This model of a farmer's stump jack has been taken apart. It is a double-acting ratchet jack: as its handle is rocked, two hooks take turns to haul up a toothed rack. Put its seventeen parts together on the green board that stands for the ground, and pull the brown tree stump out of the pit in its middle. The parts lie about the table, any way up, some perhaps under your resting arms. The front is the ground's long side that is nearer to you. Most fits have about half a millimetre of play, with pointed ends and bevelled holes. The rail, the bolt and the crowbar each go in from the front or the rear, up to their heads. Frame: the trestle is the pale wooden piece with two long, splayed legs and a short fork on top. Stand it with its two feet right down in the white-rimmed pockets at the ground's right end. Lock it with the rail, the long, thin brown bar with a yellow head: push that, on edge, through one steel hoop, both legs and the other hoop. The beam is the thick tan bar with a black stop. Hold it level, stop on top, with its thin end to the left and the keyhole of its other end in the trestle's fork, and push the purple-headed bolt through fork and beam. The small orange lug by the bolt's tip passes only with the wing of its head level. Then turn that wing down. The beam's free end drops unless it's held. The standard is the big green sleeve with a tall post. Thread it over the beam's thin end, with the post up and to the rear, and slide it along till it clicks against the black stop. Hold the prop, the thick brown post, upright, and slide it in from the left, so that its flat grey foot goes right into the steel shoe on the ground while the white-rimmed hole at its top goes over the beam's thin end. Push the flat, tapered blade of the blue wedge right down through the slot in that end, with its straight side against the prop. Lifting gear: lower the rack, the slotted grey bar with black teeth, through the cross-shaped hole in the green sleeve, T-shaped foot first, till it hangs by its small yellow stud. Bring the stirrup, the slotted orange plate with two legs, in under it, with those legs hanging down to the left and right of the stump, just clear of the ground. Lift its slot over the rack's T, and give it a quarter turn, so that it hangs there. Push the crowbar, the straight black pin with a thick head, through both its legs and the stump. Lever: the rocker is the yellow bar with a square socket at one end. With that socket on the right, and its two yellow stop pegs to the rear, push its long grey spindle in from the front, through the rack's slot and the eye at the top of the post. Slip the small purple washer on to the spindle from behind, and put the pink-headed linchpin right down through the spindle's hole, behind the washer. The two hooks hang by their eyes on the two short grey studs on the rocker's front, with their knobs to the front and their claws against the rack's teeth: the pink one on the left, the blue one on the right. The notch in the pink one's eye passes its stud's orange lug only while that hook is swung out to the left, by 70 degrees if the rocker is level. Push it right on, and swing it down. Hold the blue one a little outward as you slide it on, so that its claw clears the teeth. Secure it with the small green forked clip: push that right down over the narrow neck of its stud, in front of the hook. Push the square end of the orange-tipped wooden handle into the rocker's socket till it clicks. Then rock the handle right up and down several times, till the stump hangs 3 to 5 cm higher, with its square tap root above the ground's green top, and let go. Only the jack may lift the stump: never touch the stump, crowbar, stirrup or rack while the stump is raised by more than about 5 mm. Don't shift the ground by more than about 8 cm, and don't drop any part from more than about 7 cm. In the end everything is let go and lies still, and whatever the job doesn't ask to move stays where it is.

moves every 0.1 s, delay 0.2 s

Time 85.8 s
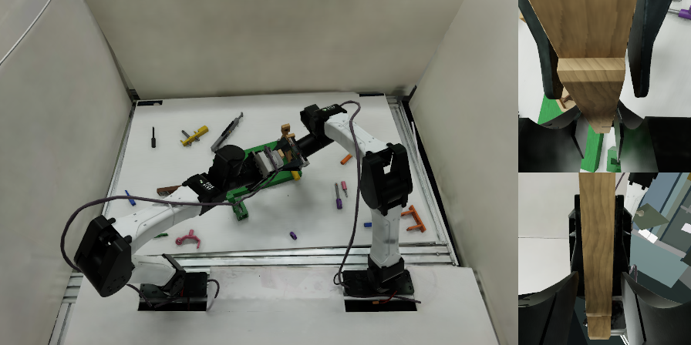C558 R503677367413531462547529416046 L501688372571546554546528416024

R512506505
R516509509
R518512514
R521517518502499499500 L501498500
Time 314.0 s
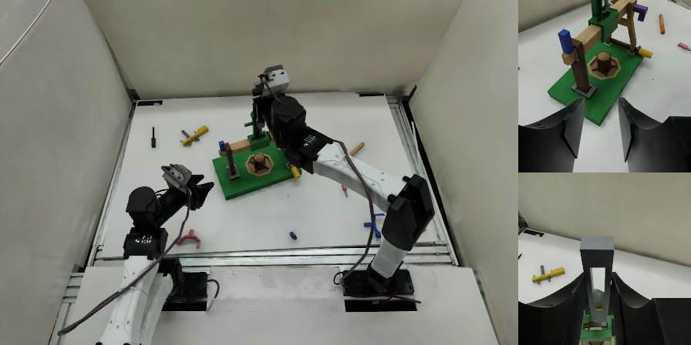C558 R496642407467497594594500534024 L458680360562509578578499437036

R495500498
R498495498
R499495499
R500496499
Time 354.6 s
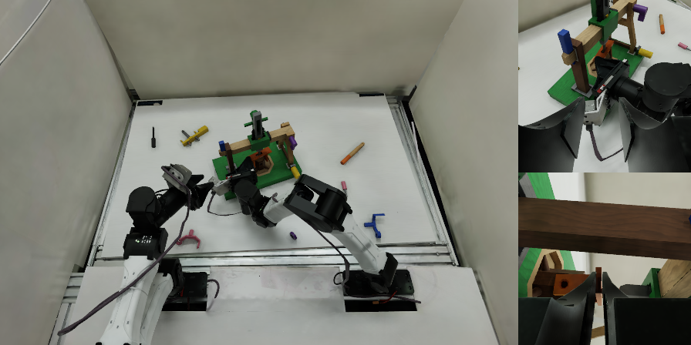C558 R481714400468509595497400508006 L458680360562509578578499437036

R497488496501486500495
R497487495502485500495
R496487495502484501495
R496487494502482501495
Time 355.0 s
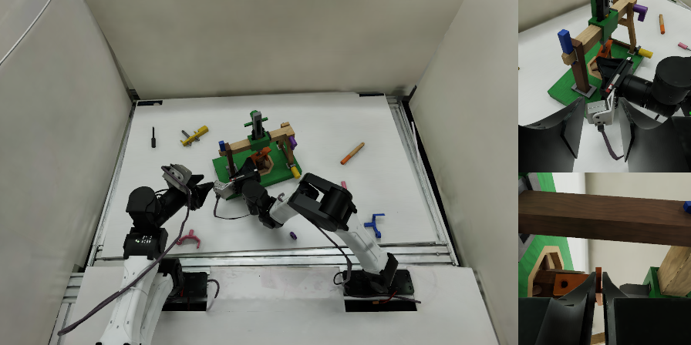C558 R481714399458509590496400508006 L458680360562509578578499437036

R495488493502480501495
R496488492502479500495
R496489491502478500495
R497489491502477500495
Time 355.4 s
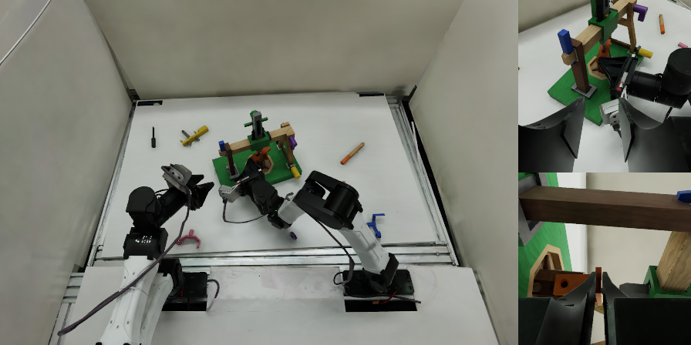C558 R482714397445509583495400508006 L458680360562509578578499437036

R497490490502476500495
R497491489502476500495
R497491489502476500495
R498492488502475500495
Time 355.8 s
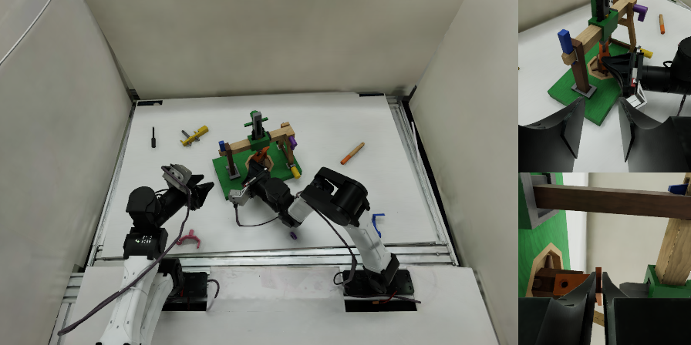C558 R484714395430509571493400507006 L458680360562509578578499437036

R498493488502475500495
R499494487502475499495
R499495487502475499495
R500495486501474499495
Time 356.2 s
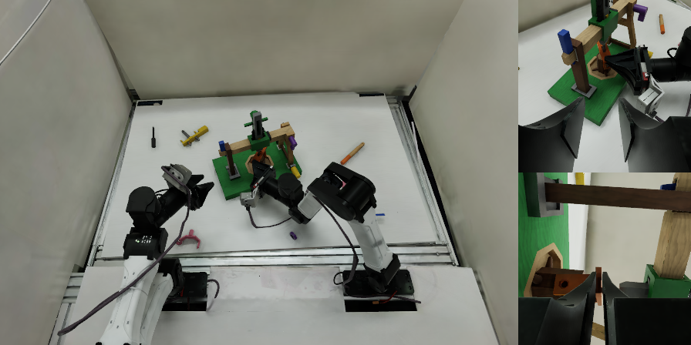C558 R486714393418509556493400505006 L458680360562509578578499437036

R501496486501474499495
R501497486501474499495
R503498486500474498495
R503499486500474498495
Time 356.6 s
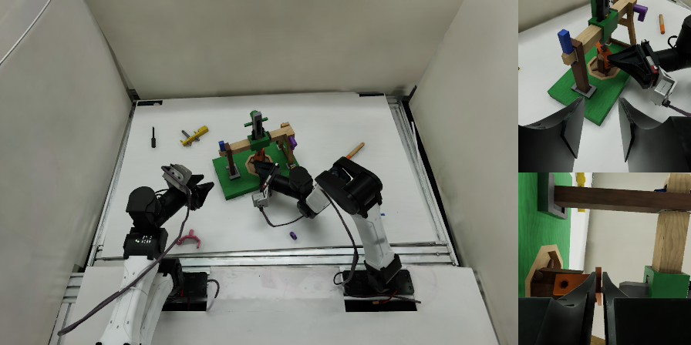C558 R489714392408508538492400503006 L458680360562509578578499437036

R503500487500474498495
R502500489499474498495
R503501490499474498495
R504502492499474498495
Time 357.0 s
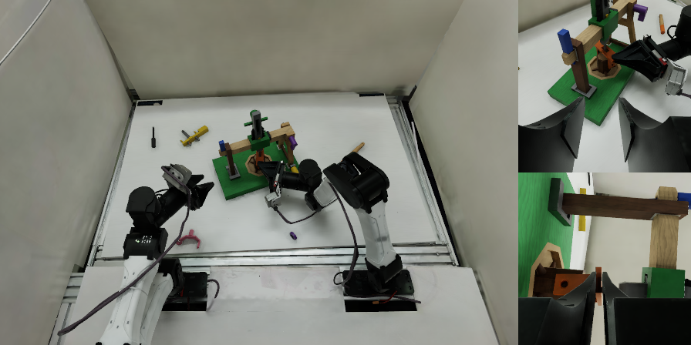C558 R492714390402509519491400501006 L458680360562509578578499437036

R505504492499475499495
R503503495500479499495
R503505497500484499495
R503506499499488499495
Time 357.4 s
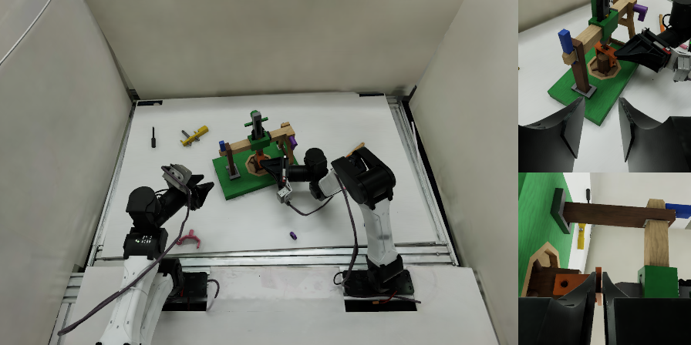C558 R495712390400508499492400499006 L458680360562509578578499437036

R503505501500490499495
R502505501499492499495
R501507502499494499495
R501509502498495499495
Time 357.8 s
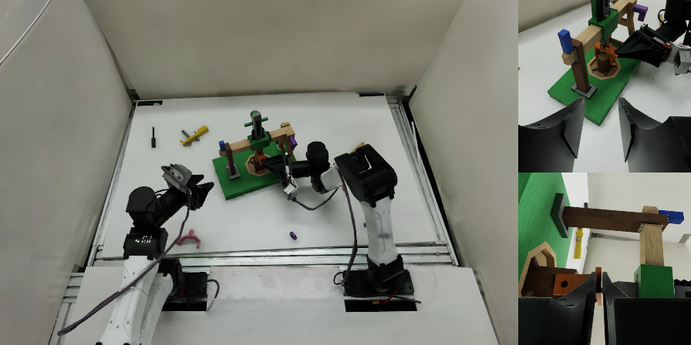C558 R496711390401508490492400496006 L458680360562509578578499437036

R501509502498496499495
R501509501498497499495
R500507501498498499495
R500506501498498499495
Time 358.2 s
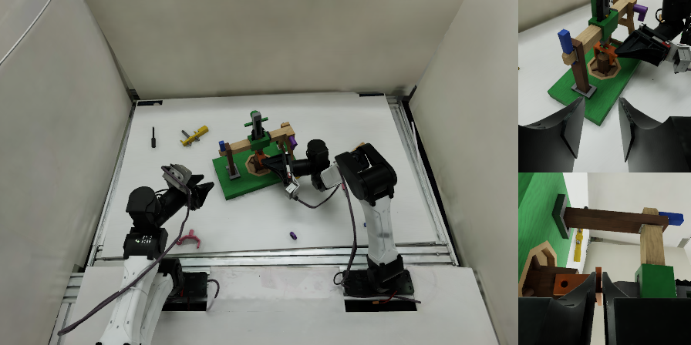C558 R496712390401508488492400496006 L458680360562509578578499437036

R500506501498498499495
R500506501498498499495
R500506501
R500504500
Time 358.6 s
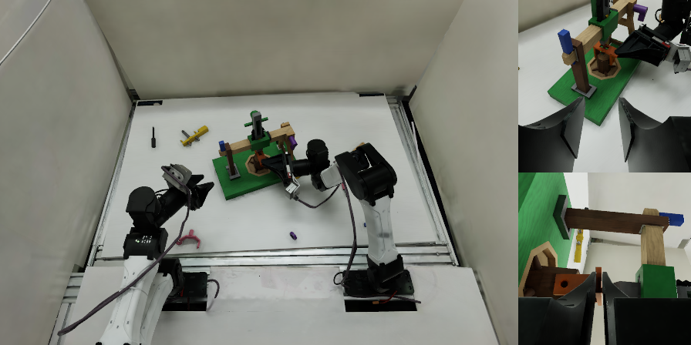C558 R496713391401508487492400496006 L458680360562509578578499437036

R500502500
hold
hold
hold
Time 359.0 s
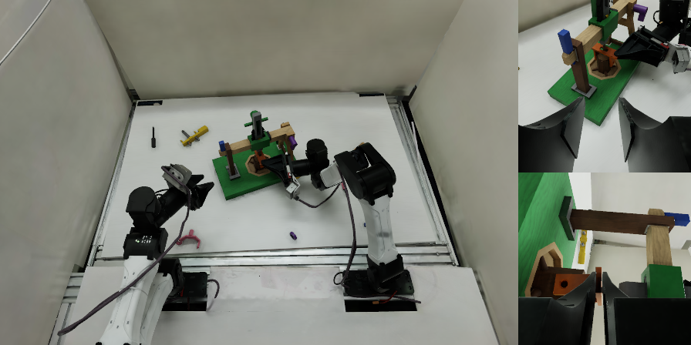C558 R496714391401509486491400498006 L458680360562509578578499437036

hold
R500499501500500500514 L489499510502496501500
R501499501500501500513 L479499520504493501500
R500499501501501500512 L468501528504490502500
R501499500 L464504530503489502500
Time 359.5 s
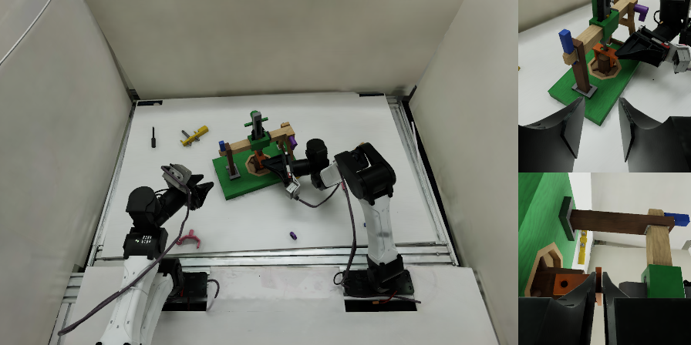C558 R496713391401509486491400497017 L455680362560509580580499440036

R500498500501501501500 L465505528503489503500
L476502519504493502500
R502499496 L476502519504493503500
R503501491 L473504520503492503500
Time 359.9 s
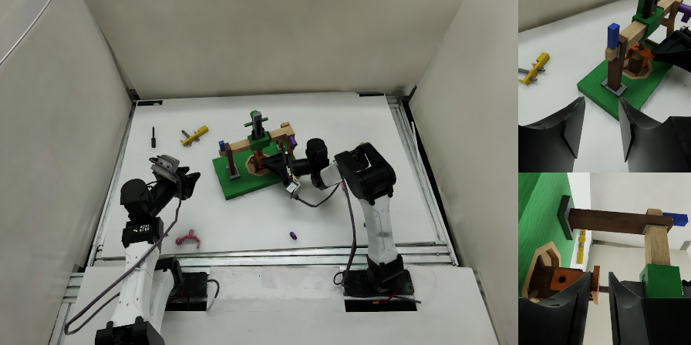C558 R496713391401508486492400495018 L443683371548511587588498452036

R504503486 L466508525502489503500
R504503487 L473507520501492502500
R503499486498500499500 L472504521502491502500
R503495486 L469501523503489503500
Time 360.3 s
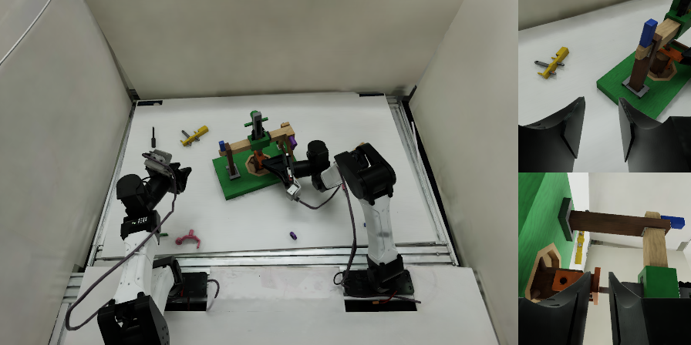C558 R497715389401508486492400496018 L435687377540514591592498460036

R504495483 L462500527503487504500
R503492486 L469495522504489504500
R504490487498501500500 L467494525505489504500
R505489487496501500500 L466494526505488504500
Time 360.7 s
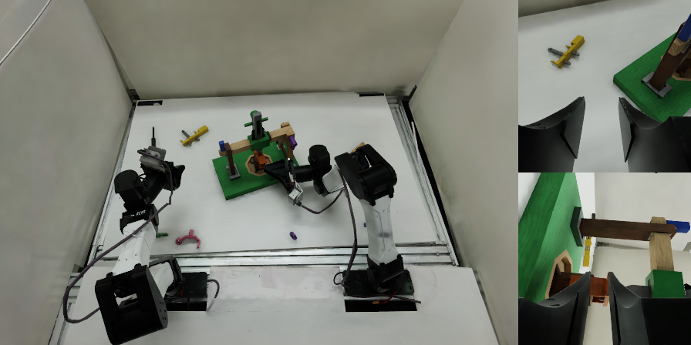C558 R499717385401509486491400500018 L427693383531519593595495469036

R508489485494502499500 L461493531505487504500
R506489489495502499500 L468491525505489504500
R507484494493503499500 L468492525505489504500
R509480498490504499500 L467493527505489504500
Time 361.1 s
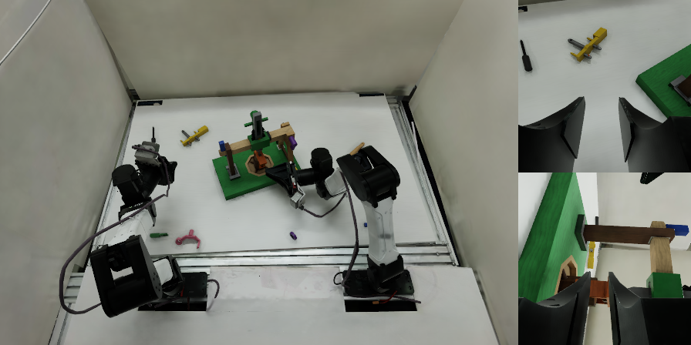C558 R500716382401510486490401503018 L419698389522522595598495479036

R513478499485506499500 L461498532503487504500
R512483499487505499500 L468496525503489503500
R513484499485506498500 L468496525504489504500
R514486499483506498500 L468496527504489504500
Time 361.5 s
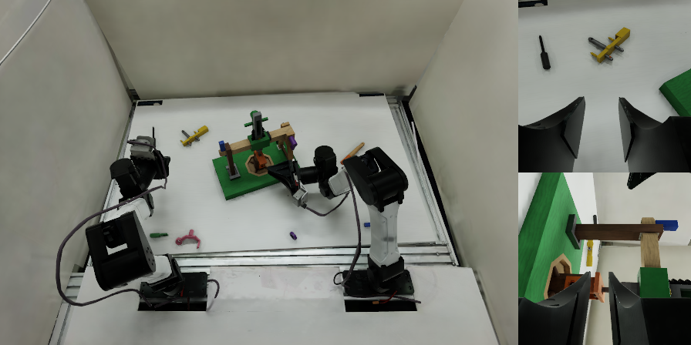C558 R503710382401508488490401509018 L411702396513524596599495488036

R517484498480507498500 L463501533503488503500
R520481500480508498500 L462506536502487503500
R520483500478508499500 L463506536503488503500
R519486499477508499500 L465505536503488503500
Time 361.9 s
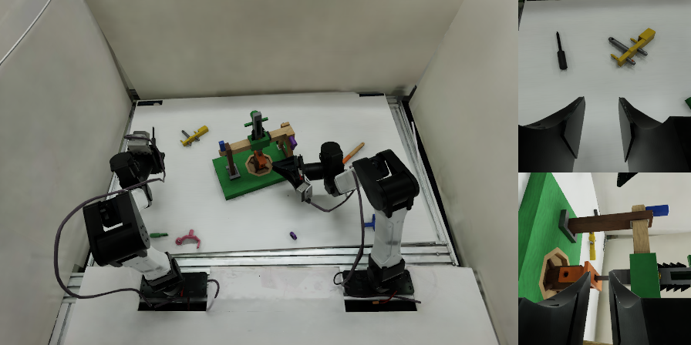C558 R507704383401508492491403522018 L403706404504527596600496496036

R519490498476508499500 L467505537504489503500
R519491497476508499500 L469506538504489503500
R519490497477508499500 L471507538504490502500
R519490498477508500500 L476510539504492502500
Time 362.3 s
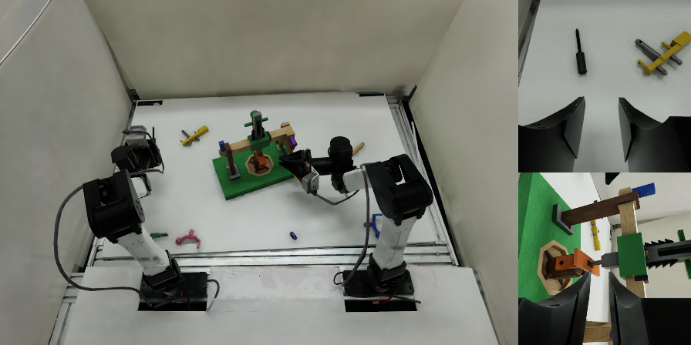C558 R512699385400507498493408538018 L395714414495529596600498505036

R519491498476508500500 L480511539504493501500
R519494498476508500500 L483511538504494501500
R521493498474508501500 L489514536504496500500
R524490498472509502500 L493515533504497500500
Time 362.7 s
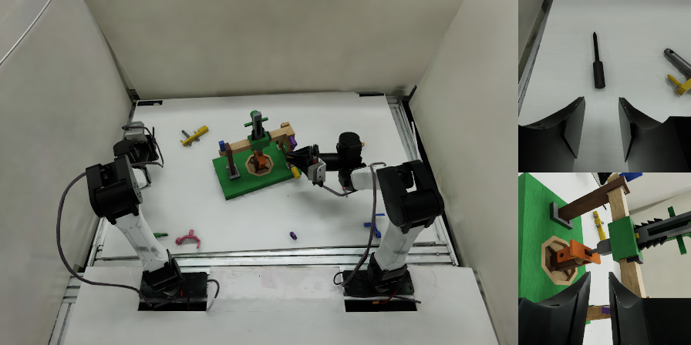C558 R517694386400506503496416554018 L388722424489530595599500512036

R526488498471510503500 L496507524504498500500
R526486498470510503500 L498498515504498500500
R525485498470509504500 L499487509505499501500
R524486498469509505500 L498483509506499501500
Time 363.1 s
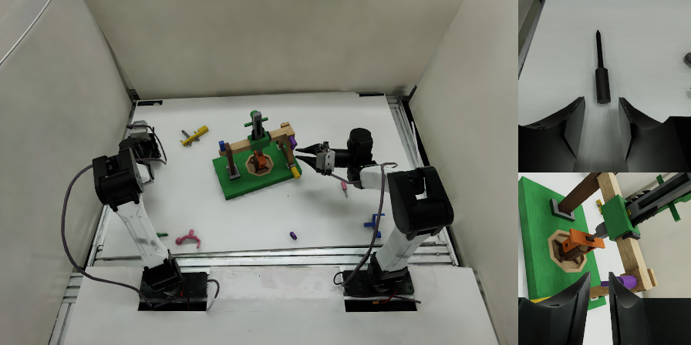C558 R525691389401506512504430571018 L386730430488532594599499513036

R524484500470509506500 L499483508505499501500
R524483499470509507500 L499484508505499501500
R523481499471509508500 L499486507504499500500
R523480498472508508500 L500489505504499500500
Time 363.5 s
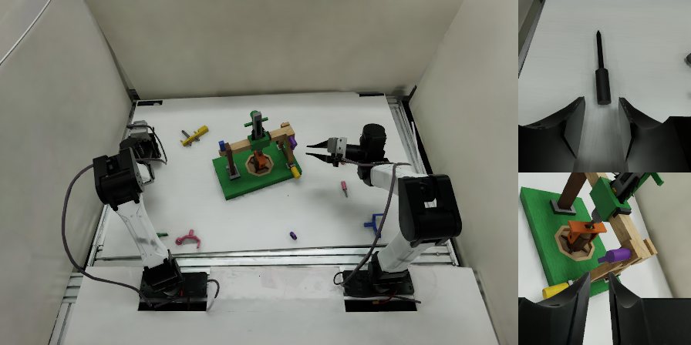C558 R534687391402506521515451586018 L386729431487530594599500513036

R523480498472508509500 L499493502
R522480498473508509500 L499495501
R515484497479505507500 L500498500
R511485496483504506500
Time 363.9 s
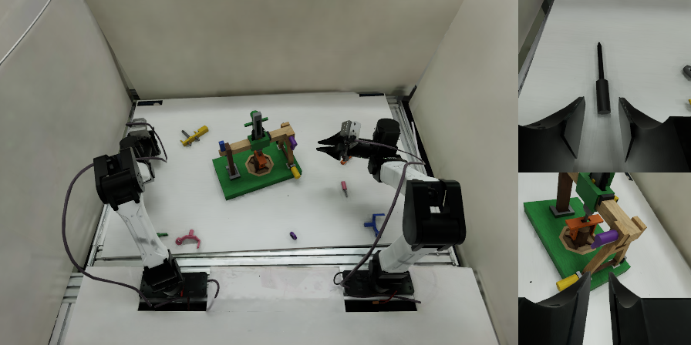C558 R542683393405505530527475593018 L386726432486527595599499514036

R509485497486503505500
R510485497488504505500
R510485498490504504500
R506486496493502503500
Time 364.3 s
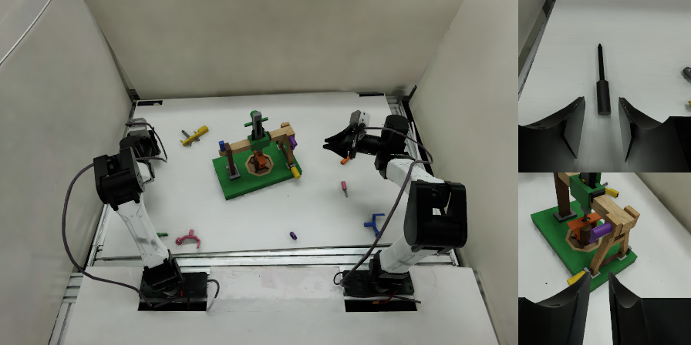C558 R546681394406505534533491594018 L386726432486527595599499514036

R504487497495502503500
R504486498496502503500
R506486498497502503500
R507485499498502502500
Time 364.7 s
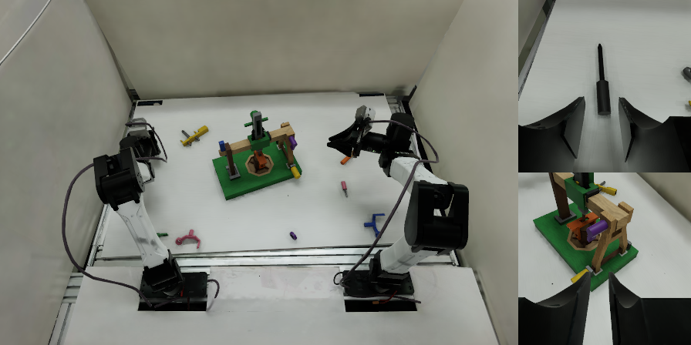C558 R549680395407506536536499593018 L386726432486527595599499514036

R505485499
R502485499
R499488497
R499490496
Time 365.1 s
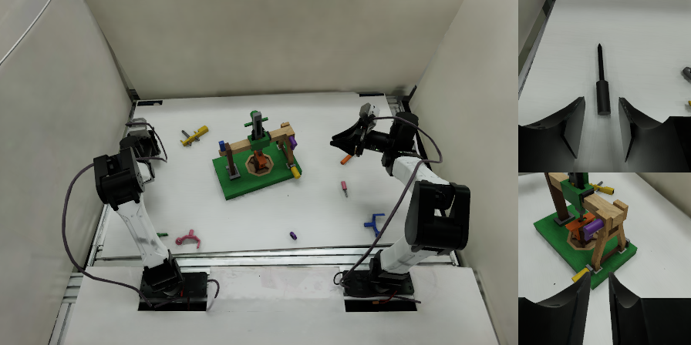C558 R551679396408505538538501592018 L386726432486527595599499514036

R499490496
R499490496
R499490497
R499493498
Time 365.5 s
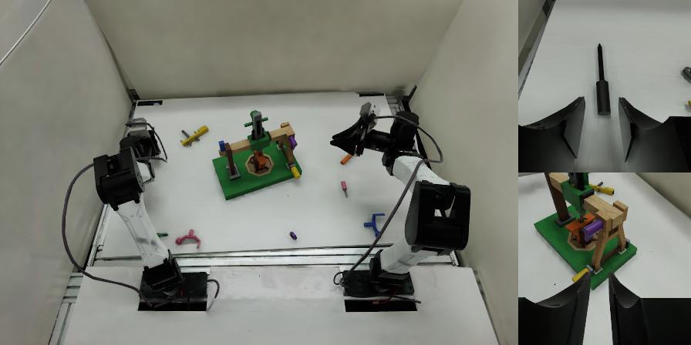C558 R551678395408505538538502593018 L386726432486527595599499514036

R499497499
hold
hold
hold
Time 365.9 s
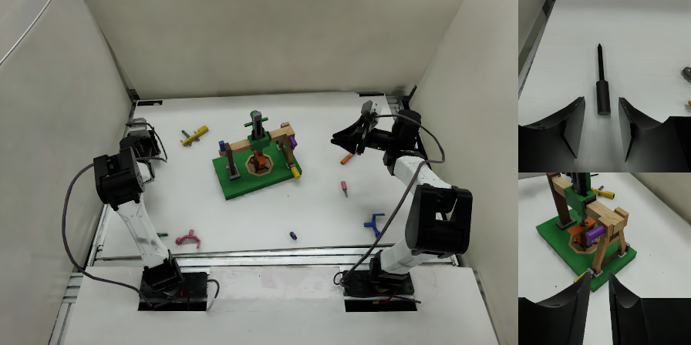C558 R551676395407504538538500593018 L386726432486527595599499514036

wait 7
L499506504499497500500
L498511509500493500500
L498512509500493500500
L497515511500495499500
L495519512499496499500
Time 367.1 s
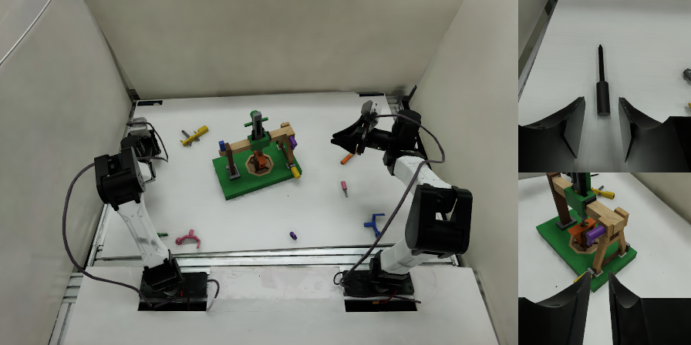C558 R551676395407504538538500593018 L387726433483527595599500517036

L493520512499497499500
L494520511499497499500
L496518510
L497518510
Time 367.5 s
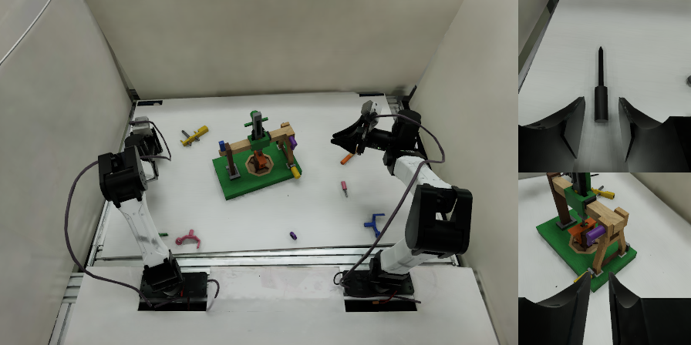C558 R551676395407504538538500593018 L386728435481527594598501520036

L498517511
L497518510
L498516508
L498514506
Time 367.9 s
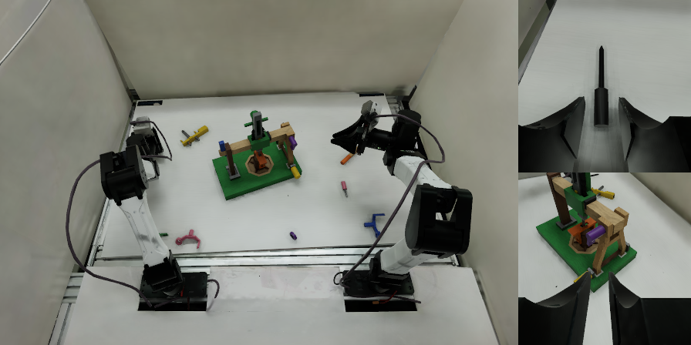C558 R551676395407504538538500593018 L386730437480527594598501520036

L498511505
L498510506
L498510505
L499510504
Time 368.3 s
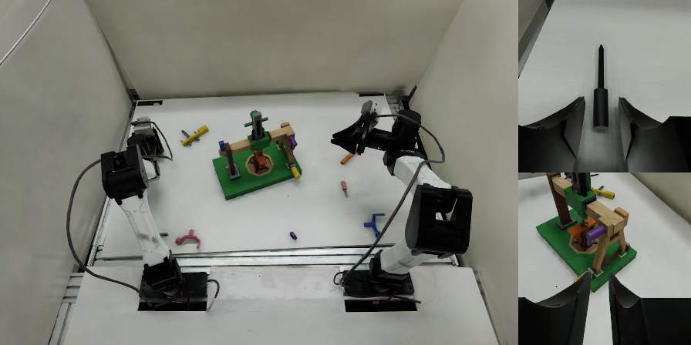C558 R551676395407504538538500593018 L385731438480527594598501520036

L500508501
L500503501
hold
hold
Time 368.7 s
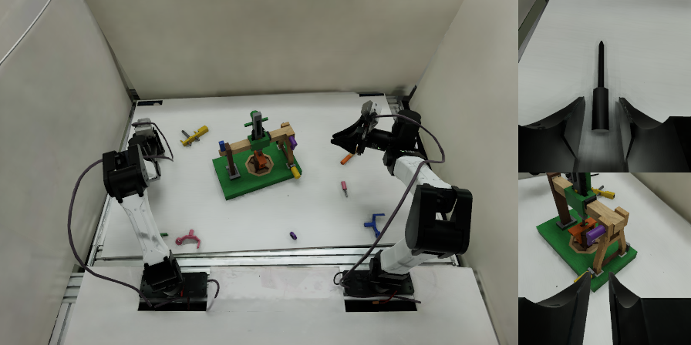C558 R551676395407504538538501593018 L385734438480528594598500521036

hold
hold
hold
L500501499500500500464
L500501499499500500464
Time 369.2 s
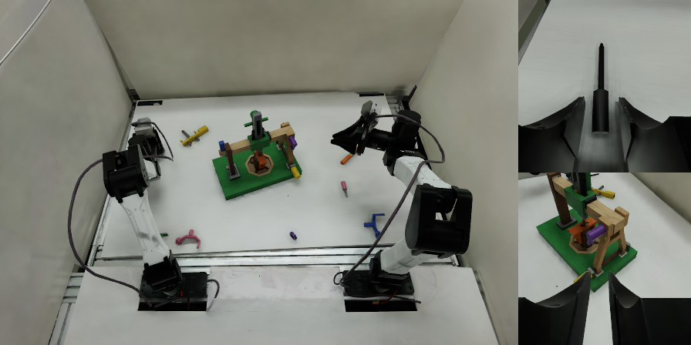C558 R551676395407504538538501593018 L385734439480527594598500521036

L500501499500500500477
L500501499499500500486
L501504498498500500486
L501506497497500499486
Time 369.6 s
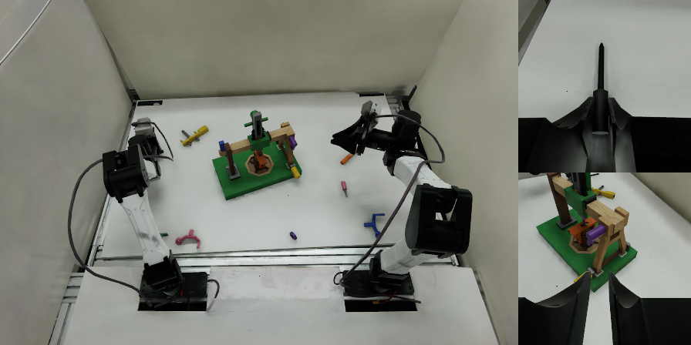C558 R551676395407504538538501593018 L385734439480527594598500521015

L502498496497500498490
L502488496497500498490
L508476498496500496490
L514464500496499494490
L527460505495498493490
L536459511496497493490
L540465514496496493490
L540472509494495493490
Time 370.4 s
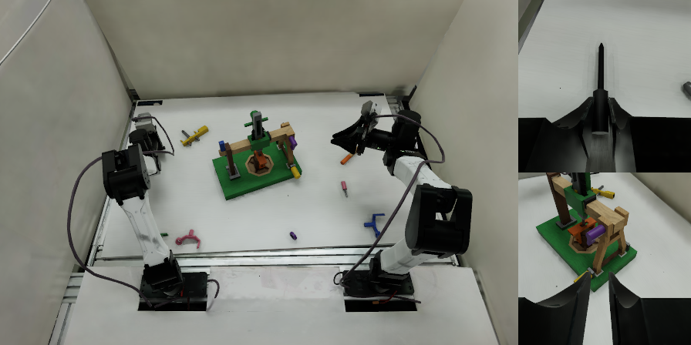C558 R551676395407504538538501593018 L392727440481533593598495522015

L537476503492494494490
L534474500492493494490
L522473499495494496490
L523469497496494497490
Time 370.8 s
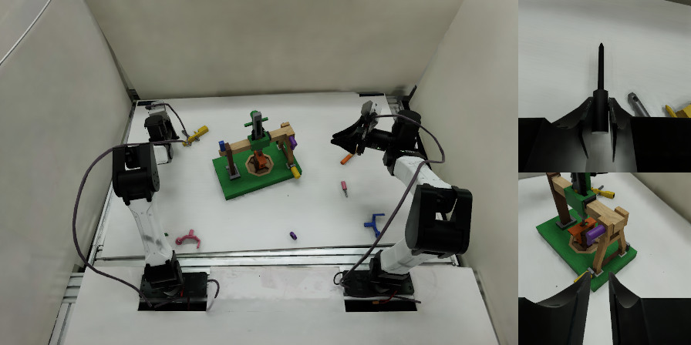C558 R551676395407504538538501593018 L407723444482540590597491524015

L525469495495493497490
L532467494495493497490
L525468495497494498490
L528466491497495499490
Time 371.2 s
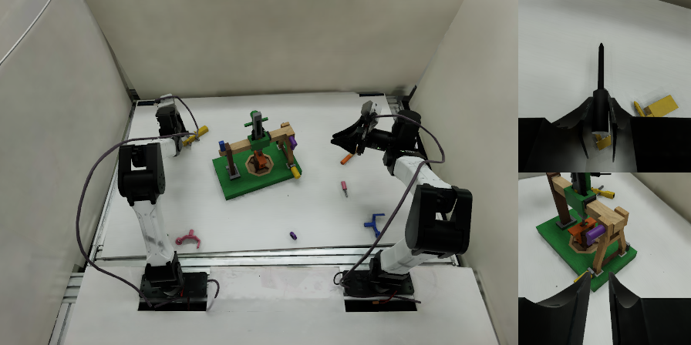C558 R551676395407504538538501593018 L416719445479545587596490528016

L525466488496494499490
L527464486495493499490
L519465488497493499490
L530460482497494500490
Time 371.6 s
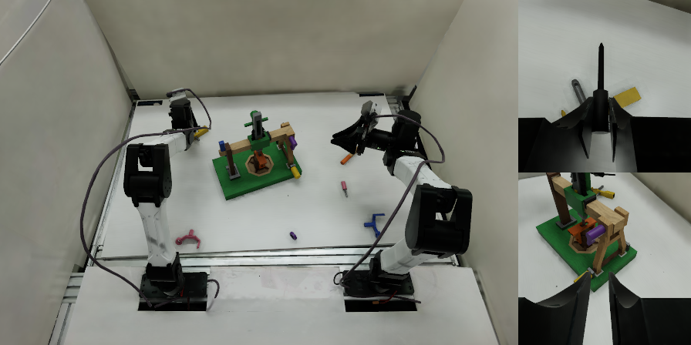C558 R551676395407504538538501593018 L427714444478549584595490530016

L536457475496493501490
L543450467495492502490
L548443462496492503490
L544440456497492503490
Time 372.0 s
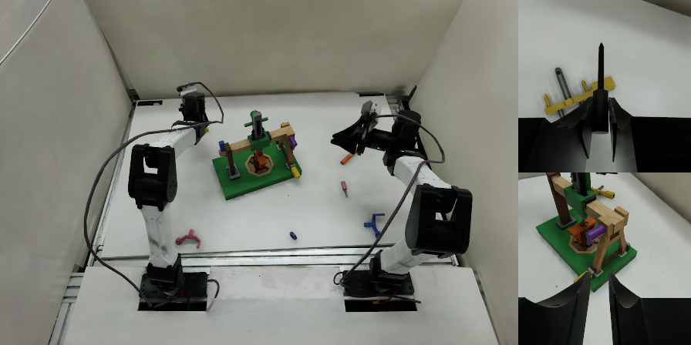C558 R551676395407504538538501593018 L440706441476552582594492533016

L535442452497491504490
L526447451498491505490
L521450452498492505490
L512458456499492505490
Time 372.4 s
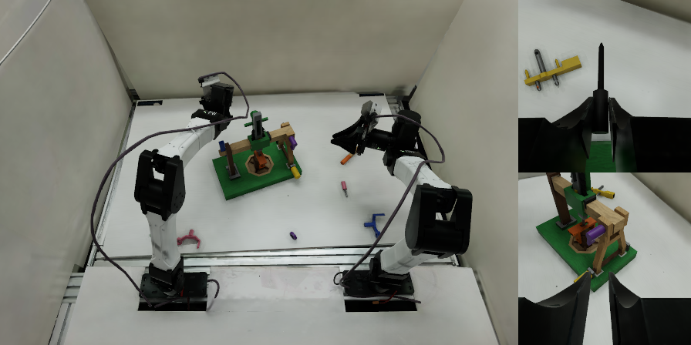C558 R551676395407504538538501593018 L460690432474551582594493534016

L506463461499493505490
L497469466499493505490
L494472469499493505490
L491472469499493506490
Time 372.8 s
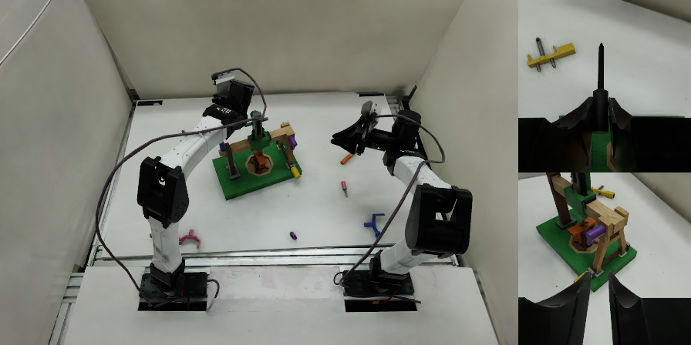C558 R551676395407504538538501593018 L469681423471551581593496536015

L490471467500493506490
L492465461501493507490
L494459456502493508490
L500452450505494509490
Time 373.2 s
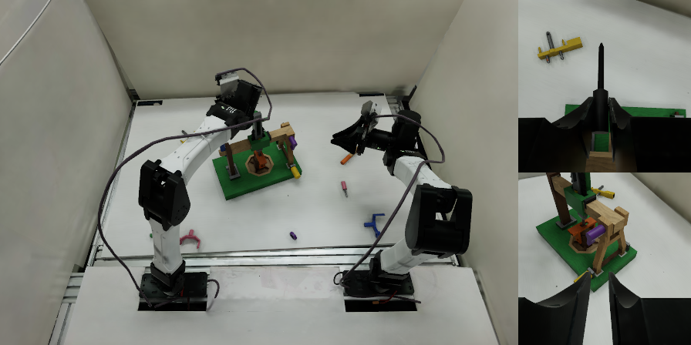C558 R551676395407504538538501593018 L470677416467551579592500539016

L504450444506495509490
L508461444506497511490
L509472449505498512490
L502483459503497512490
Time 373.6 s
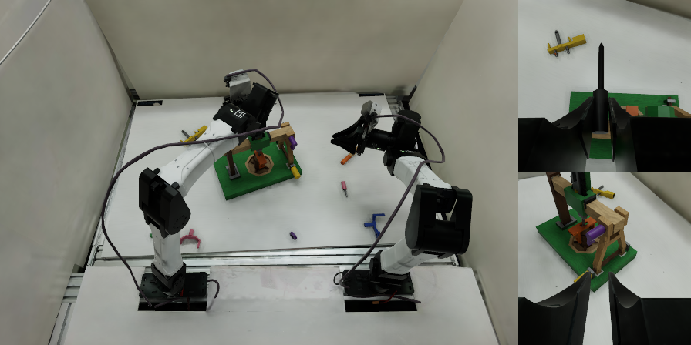C558 R551676395407504538538501593018 L479666404465545582593502538016

L502488463503498513490
L504487464504498513490
L500489471504498511490
L501489472505499511490
